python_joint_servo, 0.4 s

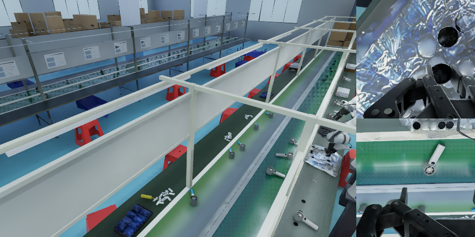R joints -4 -62 -7 -161 -2 125 -8, 345 -273 393, 45 1 -89, 2 100 2, 88. L joints -41 15 -14 -142 13 158 -21, 269 -173 46, 4 1 -100, 72 69 3, 29. Camera 415 2119 1449, 54 -68 -49, -78 -62 0
right.servo_j([-0.077, -1.086, -0.116, -2.804, -0.037, 2.190, -0.134])
right.gripper.move(0.088)
left.servo_j([-0.718, 0.262, -0.238, -2.484, 0.221, 2.753, -0.366])
left.gripper.move(0.029)

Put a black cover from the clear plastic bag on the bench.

left.servo_j([-0.657, 0.110, -0.268, -2.571, 0.113, 2.696, -0.261])
left.gripper.move(0.019)
